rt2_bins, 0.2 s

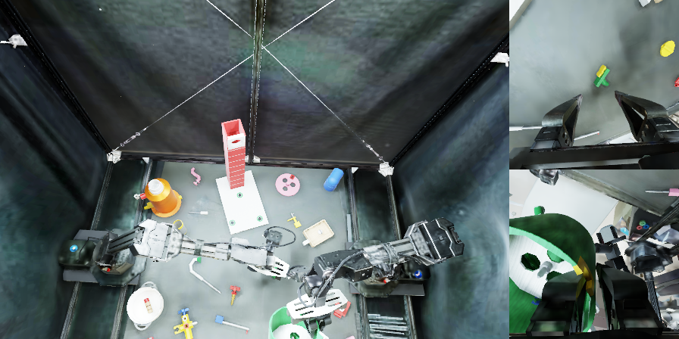R -220 -181 322, -60 -3 -80, 28 -94 -18, 4. L -30 -77 65, 3 -18 -98, -32 -94 16, 62. Camera -207 7 1226, 44 -2 -90, 4 -100 4

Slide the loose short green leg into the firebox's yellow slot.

0 128 128 128 128 128 128 255 131 129 126 131 146 149 2
